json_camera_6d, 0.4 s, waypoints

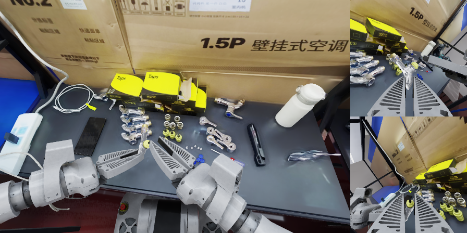R -45 74 443, -71 -53 46, 65 -23 73, 24. L -111 113 487, 82 -20 53, 57 27 -78, 18. Camera 562, -2 -53 -85
{"right": {"position": [-0.045, 0.074, 0.443], "rotation": [0.275, -0.816, -0.508, 0.648, -0.233, 0.725], "gripper": 0.024}, "left": {"position": [-0.111, 0.113, 0.487], "rotation": [-0.011, -0.940, -0.341, 0.567, 0.275, -0.777], "gripper": 0.018}}

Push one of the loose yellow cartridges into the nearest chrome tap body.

{"right": {"position": [-0.045, 0.074, 0.443], "rotation": [0.275, -0.815, -0.510, 0.649, -0.234, 0.724], "gripper": 0.026}, "left": {"position": [-0.147, 0.136, 0.507], "rotation": [0.305, -0.893, -0.332, 0.476, 0.444, -0.759], "gripper": 0.000}}
